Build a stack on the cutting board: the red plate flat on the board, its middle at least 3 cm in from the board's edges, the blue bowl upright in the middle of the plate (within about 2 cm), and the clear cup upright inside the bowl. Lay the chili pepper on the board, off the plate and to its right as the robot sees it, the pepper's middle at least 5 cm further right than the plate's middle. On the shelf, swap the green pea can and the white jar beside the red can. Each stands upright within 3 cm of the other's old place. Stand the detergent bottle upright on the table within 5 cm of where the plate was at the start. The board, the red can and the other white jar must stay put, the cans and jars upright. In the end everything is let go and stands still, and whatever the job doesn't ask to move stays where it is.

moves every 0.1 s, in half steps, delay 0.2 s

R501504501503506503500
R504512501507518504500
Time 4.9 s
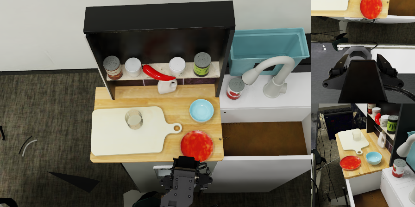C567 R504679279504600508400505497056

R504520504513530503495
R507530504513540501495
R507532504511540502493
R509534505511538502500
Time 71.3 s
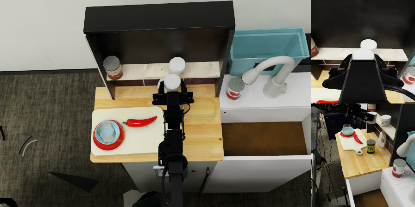C567 R500690345501533594400501500043

R548502516500514500490
R553504534501514501490
R559510536499516501490
R541510526499512501490
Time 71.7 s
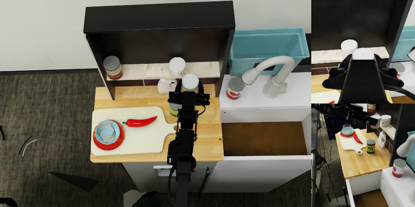C567 R511690345511533594401501512043

R523510528
R513510533
R513508533
R510508528
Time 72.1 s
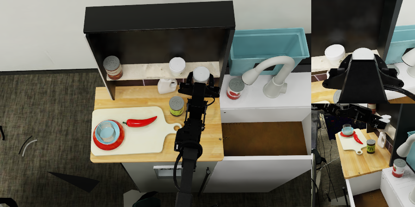C567 R517691351516534592401501517043

R510506522
R509506516
R508506515
R508508515
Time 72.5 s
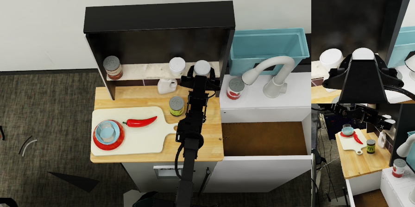C567 R518692356516535592402500517043

R508512515501500499490
R508510515
R506508511
R505504507
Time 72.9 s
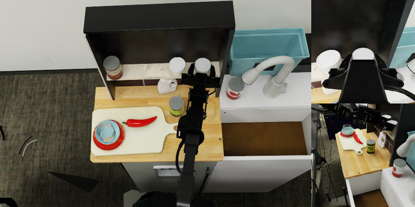C567 R518694358516534592401501517043

R506504502
R506502502
R506502502
R503502503
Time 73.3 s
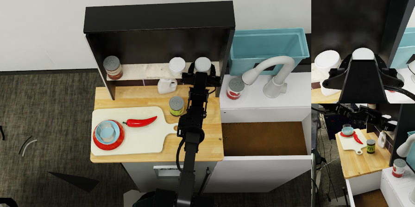C567 R519694359516534593401502517043

hold
hold
hold
R500500500500500500514
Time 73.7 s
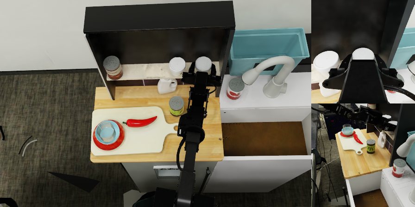C567 R519694359517534593401502517043

R500502500500500500514
R500502500500500500511
hold
hold
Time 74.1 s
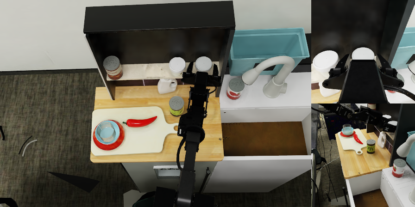C567 R519695360517534593402502517054

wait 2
R493496481
R485494463499498501500
R474504451500496503500
R468518442500494500500
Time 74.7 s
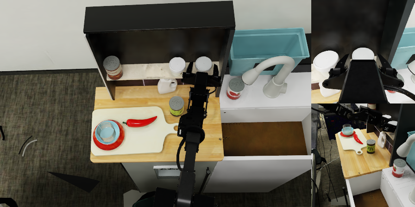C567 R519694358517533593402502517055

R466524445499492499500
R463534457500492500500
R459544461500490500500
R457556461497488500500
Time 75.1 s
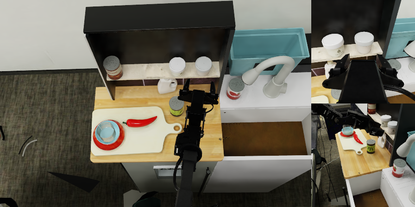C567 R516698348516533593401501516055

R469538472499492501500
R469540475496490502500
R467550471496490502500
R463556470494488500500
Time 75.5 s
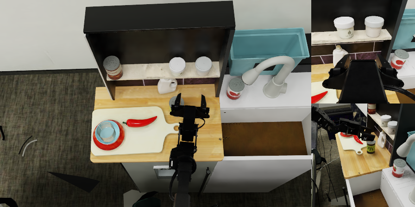C567 R510705341511532594401501511055

R470544476497490500500
R472538483497492500500
R475534486496492499500
R477530487497492500500
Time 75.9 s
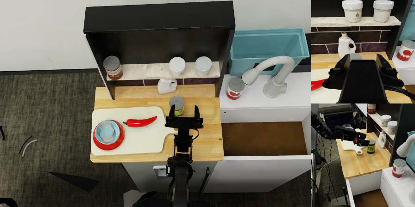C567 R506713337507532595400501507055

R482524490497494500500
R484522491496494502500
R485518492497494500500
R487514499
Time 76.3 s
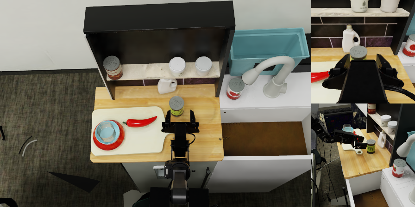C567 R503718335504532595400501503055

R486512506
R485508511501496501500
R488506508
R492504503
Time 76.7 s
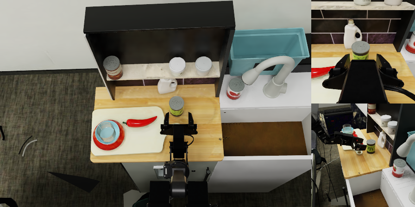C567 R502721335502534594400501502055

R493500502
R493500502
R493500502
R494500500
R494500500
R496498502
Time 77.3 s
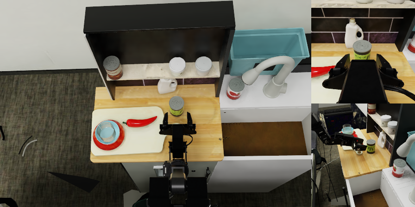C567 R501722335501534594400501501055

hold
hold
hold
hold
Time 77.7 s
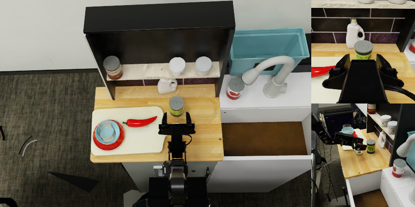C567 R500722335500533594400501500055

R501506514
R504508528497502500500
R506514535
R506516535
R507514519
R506512511
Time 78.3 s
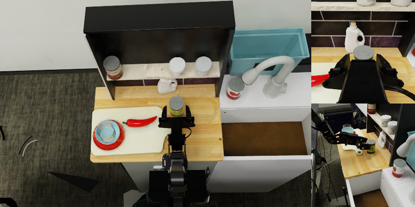C567 R500722342501532595400501500055

R505508512
R505508507497500500460
R504504501497500500460
R503502500499502499460
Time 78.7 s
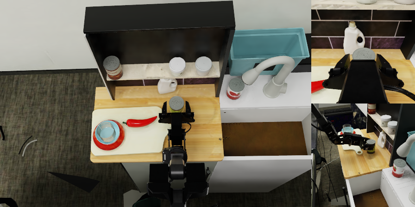C567 R500724345501533595400501500049

R503504500499500499460
R504502498497500500460
R504492498
R501480499500500500490
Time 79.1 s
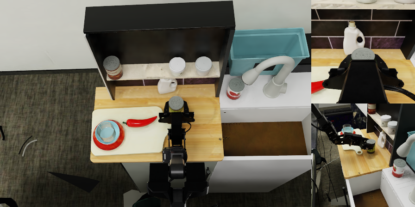C567 R500724345501533594400501500043

R501472499
R501466501
R501476499
R501486499
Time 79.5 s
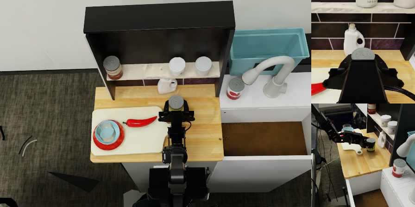C567 R500721345501535594400501500043

R501496499
R501496499
hold
hold
hold
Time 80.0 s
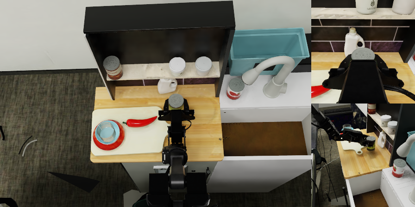C567 R500719345501534594400501500043

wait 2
R500484500
R499468501
R497436500
R496412502504498498490
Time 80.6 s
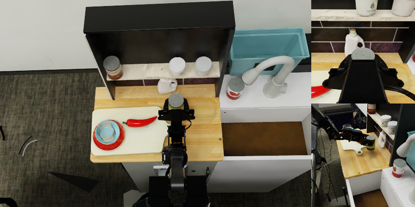C567 R500718345501535594400501500043

R482392505508494499490
R469390505507492501490
R440404508506482500490
R410420511504474501490
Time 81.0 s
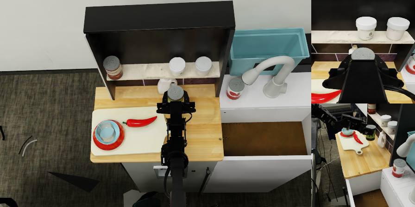C567 R500702345500536593400501500043

R408452520503474503490
R418474529503478503490
R431486530500482500490
R452502521497488500490
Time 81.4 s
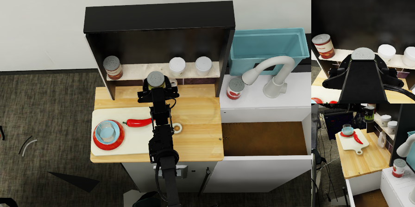C567 R486687348487532594401501486043

R470510524497494500490
R481514534
R484516534
R485514526
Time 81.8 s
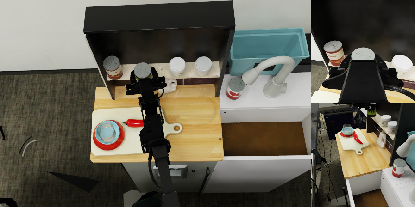C567 R479686353481532593402501480043

R484512521
R487508515
R487510512
R487514512
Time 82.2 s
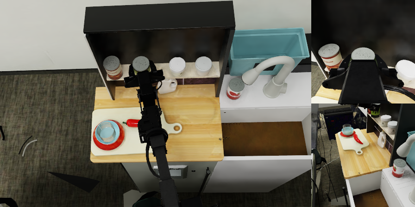C567 R478688358481533593402501480043

R488516513
R487514512
R488508508
R489504503
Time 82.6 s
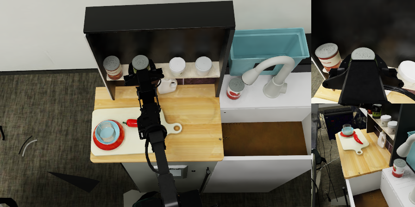C567 R477690360481534592402501480043

R490504502
R490504502
R490502502
R490502502
R492504501
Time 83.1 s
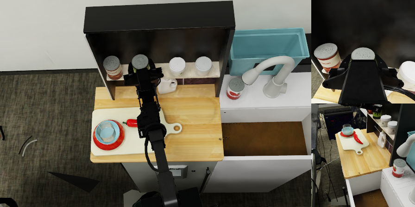C567 R477690361481534592402501480043

R494504500
hold
hold
hold
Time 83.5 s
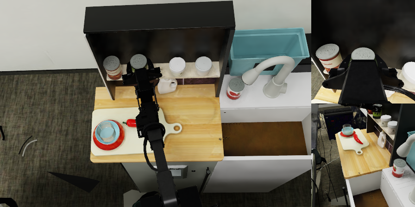C567 R476690361481534592402500479043

hold
R500500500500498500514
R500502500500498500512
R501502499501500499510
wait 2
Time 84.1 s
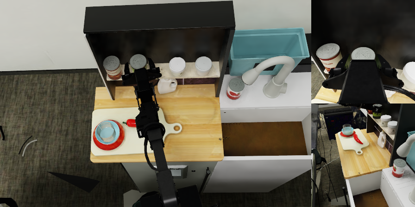C567 R475691361480534592402501479054

hold
hold
R505500483
R508500467
R518502447
